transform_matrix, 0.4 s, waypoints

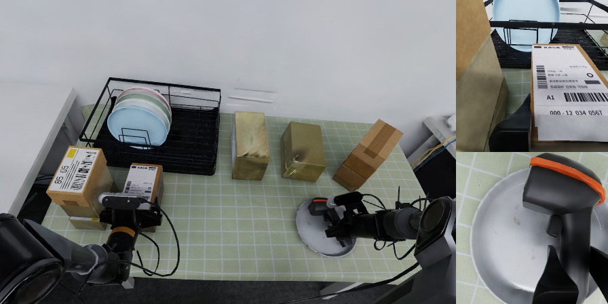R 263 -433 36, 34 2 -94, 17 -98 5, 40. L 354 128 94, 88 -13 -46, -15 -99 -1, 78. Camera 0 4 765, 60 -16 -79, -12 -99 11
right matrix: 0.923 0.173 0.343 0.263 0.178 -0.984 0.016 -0.433 0.341 0.046 -0.939 0.036; gripper: 0.040
left matrix: 0.454 -0.146 0.879 0.354 -0.073 -0.989 -0.127 0.128 0.888 -0.007 -0.460 0.094; gripper: 0.078

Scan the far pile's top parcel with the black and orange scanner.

right matrix: 0.926 0.181 0.331 0.257 0.171 -0.983 0.060 -0.421 0.336 0.001 -0.942 0.031; gripper: 0.000
left matrix: 0.457 -0.145 0.877 0.353 -0.080 -0.989 -0.121 0.130 0.886 -0.015 -0.464 0.089; gripper: 0.038
